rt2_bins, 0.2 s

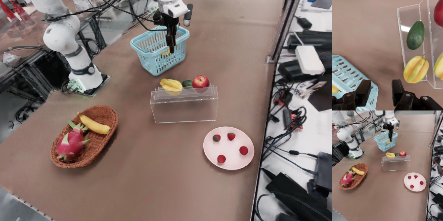R 506 163 235, -6 8 -99, 22 -97 -9, 35. Camera 881 -603 739, -36 56 -75, 91 40 -13

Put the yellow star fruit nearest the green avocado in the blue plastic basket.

0 151 47 119 117 121 67 117
